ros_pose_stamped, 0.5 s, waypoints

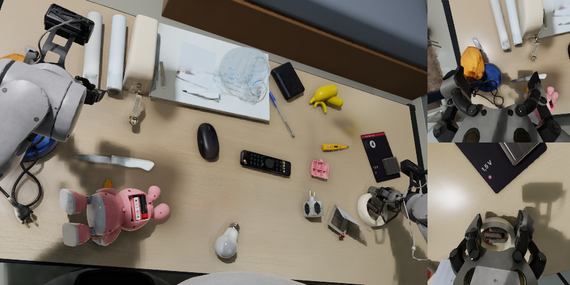R 392 -720 21, 40 -22 -89, -38 -93 6, 75. L 460 248 195, 57 -7 -82, -15 -99 -2, 121. Camera 135 213 836, 35 -36 -87, 4 -92 40
right_pose: {position: {x: 0.3919, y: -0.7196, z: 0.0211}, orientation: {x: 0.955, y: -0.180, z: 0.224, w: 0.071}}
right_gripper: {position: 0.0745}
left_pose: {position: {x: 0.4598, y: 0.2485, z: 0.1946}, orientation: {x: 0.951, y: -0.077, z: 0.299, w: 0.011}}
left_gripper: {position: 0.1206}

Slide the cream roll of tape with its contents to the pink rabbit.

right_pose: {position: {x: 0.3231, y: -0.7040, z: 0.0197}, orientation: {x: 0.974, y: -0.153, z: 0.163, w: 0.039}}
